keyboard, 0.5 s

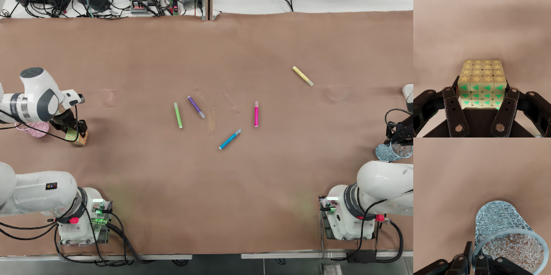R 741 955 328, -17 96 -20, 78 1 -62, 6. L -581 1003 386, -3 96 -26, 100 1 -9, 60. Camera 1038, -1 94 35, 100 1 0

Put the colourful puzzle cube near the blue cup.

R> r45 s1 x6 L> r13 s1 x10
